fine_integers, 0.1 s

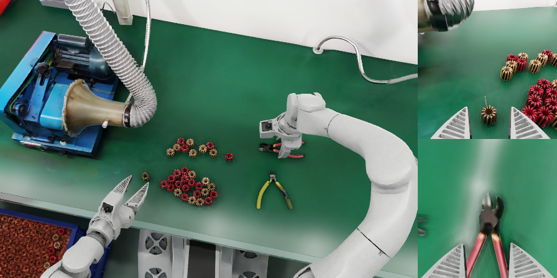R 502 -256 20, 0 0 -100, 100 7 0, 53. L 344 210 76, 77 -28 -57, -34 -94 0, 49. Camera 58 -17 1287, 34 1 -94, 3 -100 1
50228,-25630,1956,21411,22958,-17,5281,34382,21022,7630,26146,-4632,13601,4895

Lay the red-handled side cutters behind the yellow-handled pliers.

50227,-25651,1933,21389,22968,-36,6854,34385,21009,7644,26147,-4609,13572,5036
